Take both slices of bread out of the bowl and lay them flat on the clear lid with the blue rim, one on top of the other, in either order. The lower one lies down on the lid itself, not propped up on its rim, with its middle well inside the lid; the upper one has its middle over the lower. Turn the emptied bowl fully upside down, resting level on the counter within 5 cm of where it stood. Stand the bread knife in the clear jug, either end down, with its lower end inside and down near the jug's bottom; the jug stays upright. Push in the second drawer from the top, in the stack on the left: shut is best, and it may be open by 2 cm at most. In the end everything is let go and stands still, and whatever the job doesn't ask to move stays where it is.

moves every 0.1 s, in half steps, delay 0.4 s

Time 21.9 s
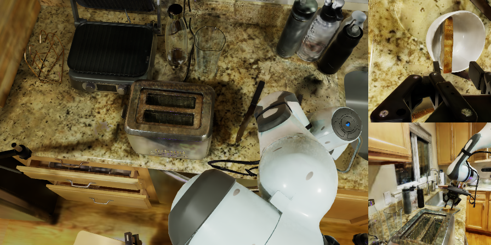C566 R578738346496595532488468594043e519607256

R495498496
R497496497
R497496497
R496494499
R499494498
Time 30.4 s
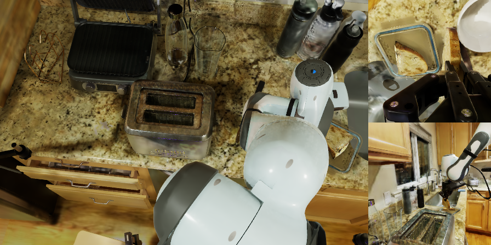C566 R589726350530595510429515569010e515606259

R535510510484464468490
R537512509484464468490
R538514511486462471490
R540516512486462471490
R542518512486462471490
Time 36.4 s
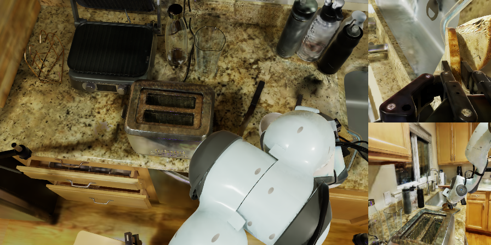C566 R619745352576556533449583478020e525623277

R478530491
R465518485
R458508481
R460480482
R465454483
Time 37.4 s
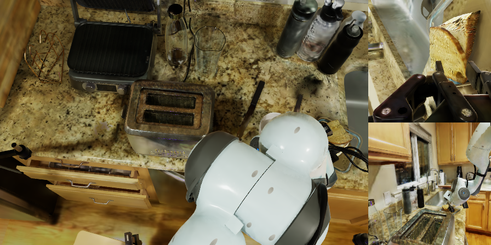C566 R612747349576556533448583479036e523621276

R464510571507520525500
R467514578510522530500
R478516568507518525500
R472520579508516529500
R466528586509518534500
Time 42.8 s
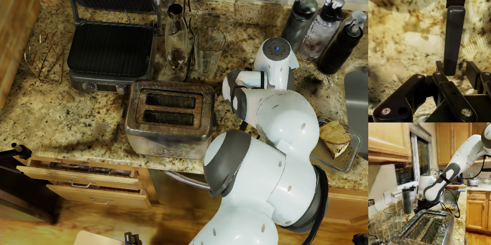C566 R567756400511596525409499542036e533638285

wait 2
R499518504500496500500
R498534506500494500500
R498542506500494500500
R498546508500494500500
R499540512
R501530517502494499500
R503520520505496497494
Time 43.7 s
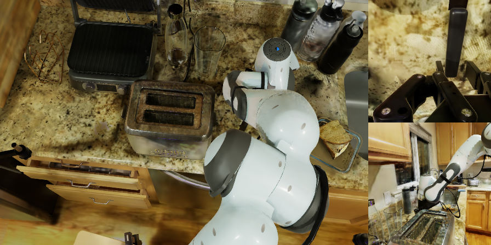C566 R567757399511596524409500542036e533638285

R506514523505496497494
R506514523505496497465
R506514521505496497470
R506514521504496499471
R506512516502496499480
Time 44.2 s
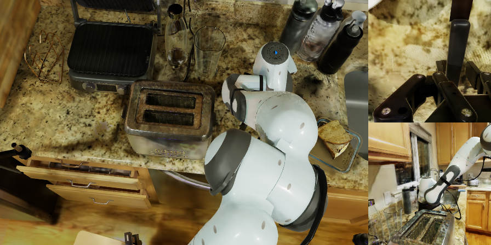C566 R566761398510597523409500542033e533640285

R505512512502498499480
R501512504500498500480
R500512500
R497512495
R496512493
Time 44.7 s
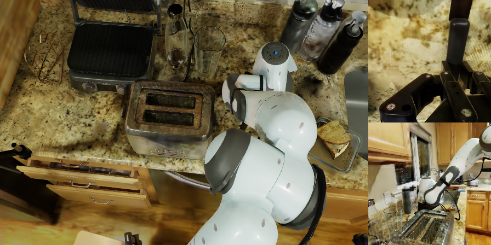C566 R567761400511596525408500540020e533641286

R496512493
R496490493
R496466493
R491424481493496496490
R488382471488492490490
R485340458484490485490
R488356457487492488490
R484348441484490485490
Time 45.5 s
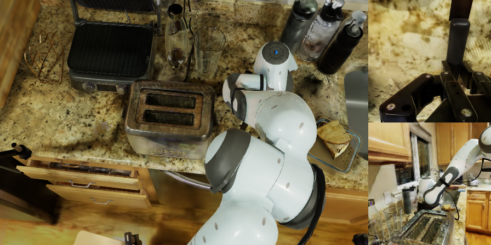C566 R567761401511596526408500539020e533641286

R477350429485488487490
R474344419484484489490
R475376428488488492490
R475370424494486500490
R472366419498484508490
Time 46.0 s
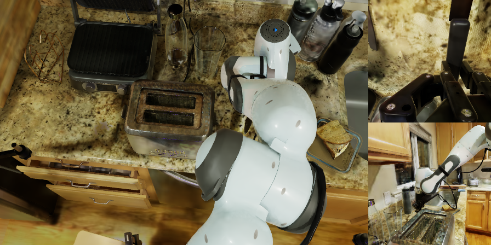C566 R567742401516596522406508533020e529631282

R469354416502478515490
R475382422501484511490
R474380419505482512490
R464388423508480515490
R459386425513474520490
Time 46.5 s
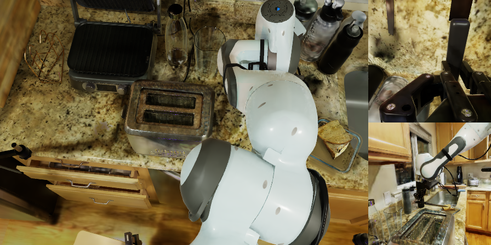C566 R564720396516596521403512522020e523619274

R463390429518474522490
R464400433523472521490
R462414437525472522490
R459426442527472521490
R457432448529474521490
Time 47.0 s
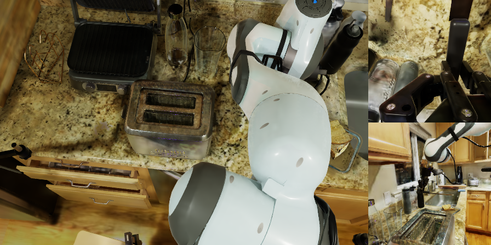C566 R562699390502595531400500508020e520610262

R456436452529474521490
R455440455530474519490
R455442462532474520490
R453446469534474520490
R450450473534474518490
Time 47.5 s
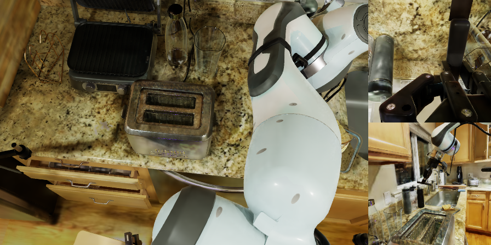C566 R560685386482586547402486489020e515604252

R450452479536476519490
R449454483539476518490
R448456487540478518490
R448460491540478518490
R447462495542478521490
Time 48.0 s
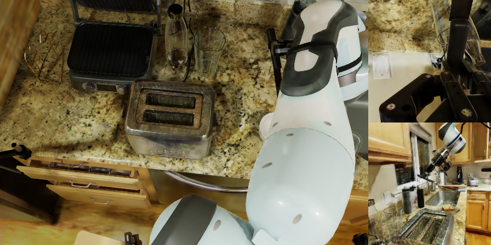C566 R556675383461569561408478467020e514602248

R449462502544478521490
R450462506545478524490
R452460509547478524490
R453458511549480525490
R454452514550482527490
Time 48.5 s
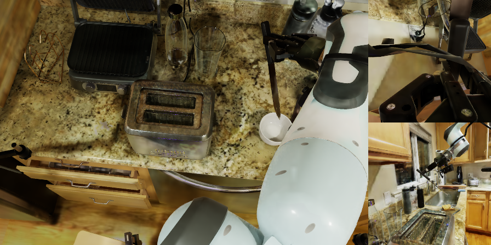C566 R550667383444546569418480447020e517603247

R456448516550484527490
R457446519552486528490
R458444521552488528490
R458444523554488529490
R457446525554490530490
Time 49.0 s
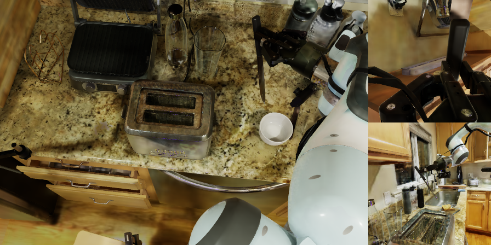C566 R544664385431520570427488432020e526607247

R459446527554490530490
R457448531554492530490
R457448531552492530490
R468452524541494525490
R472450519537494523490
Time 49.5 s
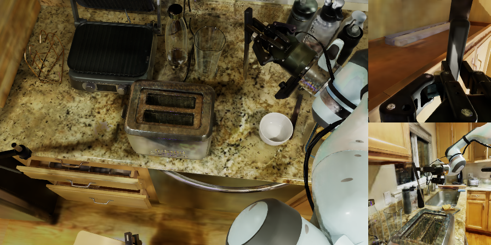C566 R538660388426490566434501425020e537615249

R477448514533496522490
R478446512532496520490
R476450512528496519490
R476452512526496518490
R476452510526496518490
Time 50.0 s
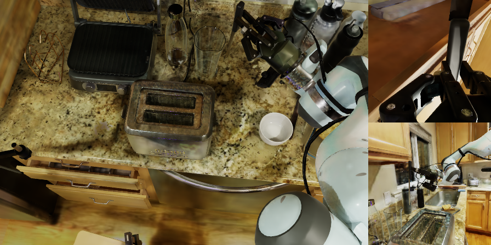C566 R532658393426465557436511424020e548627254

R478450510526498518490
R481452507523498515490
R487454502515498513490
R490456499512498510490
R491456495508498509490
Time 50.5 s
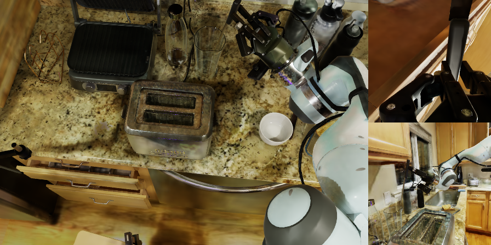C566 R529657395427453550437518424020e552635258

R492456493507498506490
R487456494507498506490
R489464495505500506490
R491478495
R495490494
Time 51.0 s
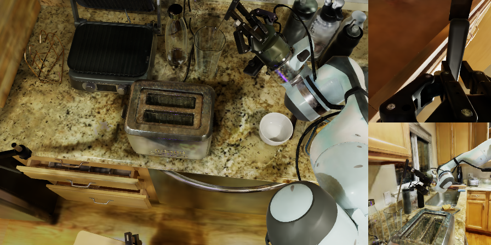C566 R529656397429447546436520425020e553639261

R496500493
R496504493
R496504493
R496504493
R497502495
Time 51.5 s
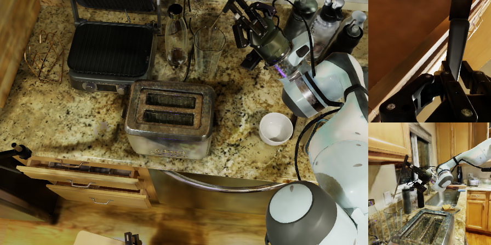C566 R528650397431443544436520426020e553638261

R499502496
hold
hold
hold
hold
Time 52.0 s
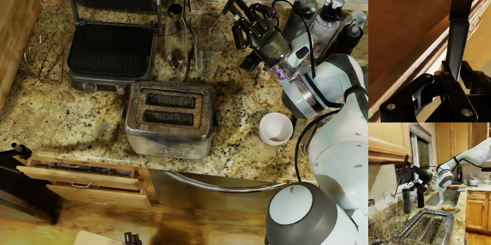C566 R527650396431443545436520426020e553637260

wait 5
R496516513497498497490
R491530524493498496490
R484554541488498492490
R477570556482498490490
R477570556483496489490
R476572560483496489490
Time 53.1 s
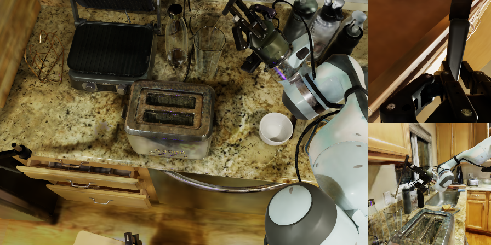C566 R527651396430445545436520426020e552637260

R480576561481494488490
R484570556480494490490
R484578556478492489490
R481584557476492489490
R485576552480492490490
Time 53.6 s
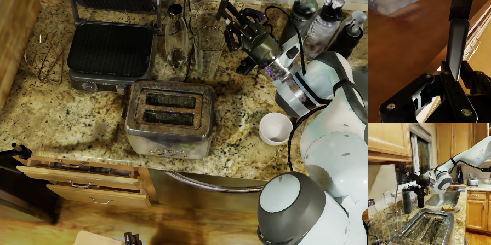C566 R523662403428453552436516425020e550638265

R482580553478492489490
R479586556474490488490
R483578549476492489490
R483576549476492489490
R484572545478492489490
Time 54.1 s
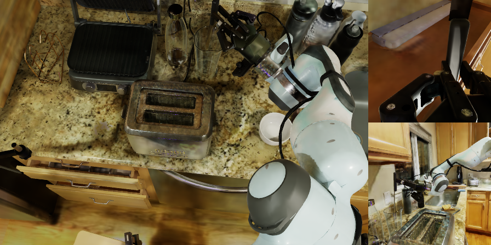C566 R519674411426465557436510424020e547640271

R486570542480492490490
R490558535483492493490
R492554529487494496490
R495550526488494497490
R496550522490494497490
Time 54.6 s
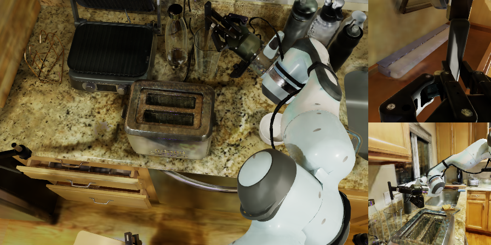C566 R516686418423478560438504422020e545642276

R496546520490494497490
R497542518492494498490
R497540516492494498490
R497540516494494498490
R498542514494494498490
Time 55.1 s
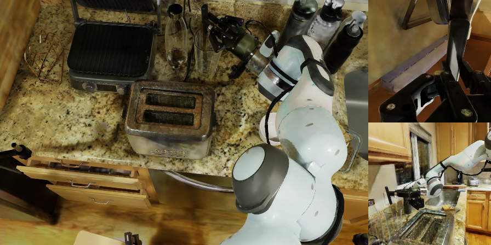C566 R515692421422483561438501421020e543644279

R498538514494494498490
R496532513496494499490
R496526513496494499490
R497524512496494499530
R497522512497494497530
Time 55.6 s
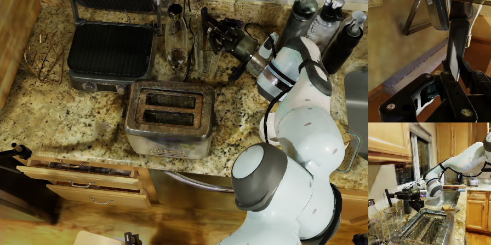C566 R515696422422484561438501421020e543646280

R495522511497494497530
R497520512496494499520
R499516510498496499508
R502508507
R503502503
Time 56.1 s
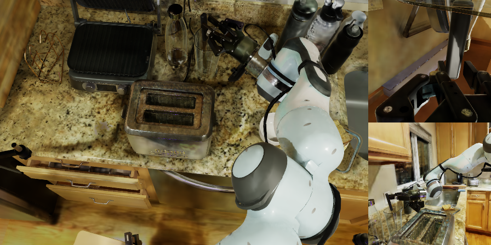C566 R515697422422485561439500421036e543647281

R502496499
R499494498
R497492495
R497494495
R497496495
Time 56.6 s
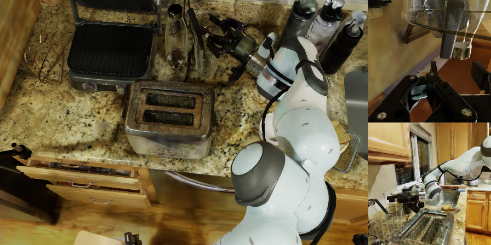C566 R514700424421486559440500420050e544651283

R500498494
R500498494
R500498494
R500498494
R500498494
